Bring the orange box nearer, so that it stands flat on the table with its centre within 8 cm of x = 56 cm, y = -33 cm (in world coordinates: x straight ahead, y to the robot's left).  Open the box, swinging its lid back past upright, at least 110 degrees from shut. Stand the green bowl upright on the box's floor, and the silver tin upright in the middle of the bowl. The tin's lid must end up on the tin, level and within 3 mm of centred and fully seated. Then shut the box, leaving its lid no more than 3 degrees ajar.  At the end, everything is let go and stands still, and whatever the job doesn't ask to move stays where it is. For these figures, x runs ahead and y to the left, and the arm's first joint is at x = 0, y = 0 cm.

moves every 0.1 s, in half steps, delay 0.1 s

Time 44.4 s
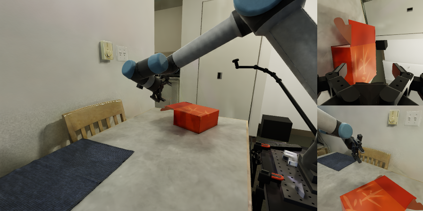C515 R515538469561547564538412528085

hold
hold
hold
hold
hold
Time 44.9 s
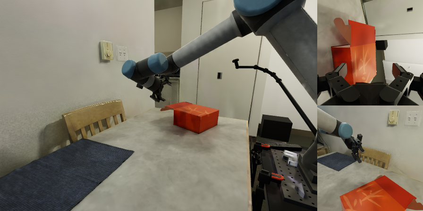C515 R515538469561547564539412528085

hold
hold
hold
hold
hold
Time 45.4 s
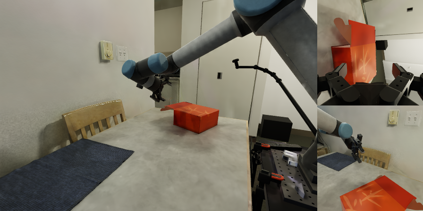C515 R515538469561547564539412528085

hold
hold
hold
hold
hold
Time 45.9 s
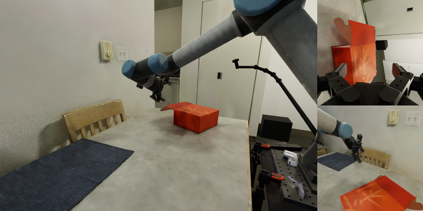C515 R515538469561547564539412528085

done
